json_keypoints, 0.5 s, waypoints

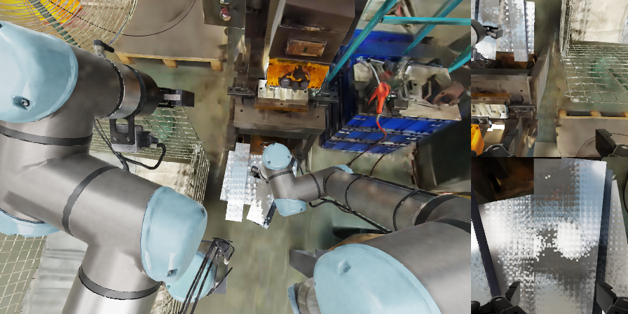R 318 20 53, 0 -2 -100, -29 -96 2, 88. L 370 285 529, 50 -2 -86, 2 100 -2, 87. Camera 109 100 931, 33 6 -94, 8 -100 -4
{"right": {"points": [318.3, 22.1, 172.8, 333.4, 70.9, 51.7, 302.0, -31.9, 54.0]}, "left": {"points": [310.0, 287.4, 633.1, 371.5, 338.2, 528.6, 369.4, 230.8, 530.3]}}

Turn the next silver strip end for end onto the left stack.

{"right": {"points": [320.2, 21.3, 153.8, 335.0, 70.3, 32.7, 304.3, -32.8, 35.0]}}
